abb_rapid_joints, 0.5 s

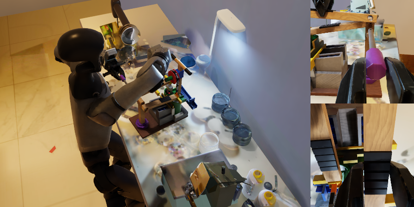R joints -137 -32 112 14 27 -41 57, 247 33 180, 6 12 -99, -20 98 10, 22. L joints 36 70 8 -13 -70 -32 -78, 135 150 150, 20 -98 4, -98 -20 1, 16. Camera -43 -771 1028, 22 63 -75, 94 -33 0
T_ROB_R: MoveAbsJ [-136.7,-32.1,111.8,13.6,26.6,-41.1,57.3], vmax, fine, tool0;
T_ROB_R: g_MoveTo 22.0;
T_ROB_L: MoveAbsJ [35.9,70.1,7.6,-13.2,-70.4,-32.3,-77.7], vmax, fine, tool0;
T_ROB_L: g_MoveTo 15.9;

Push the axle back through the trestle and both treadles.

T_ROB_R: MoveAbsJ [-140.0,-31.7,112.6,6.5,23.6,-33.2,54.9], vmax, fine, tool0;
T_ROB_R: g_MoveTo 0.0;
T_ROB_L: MoveAbsJ [36.0,70.2,7.7,-13.1,-70.5,-32.4,-77.8], vmax, fine, tool0;
T_ROB_L: g_MoveTo 0.0;
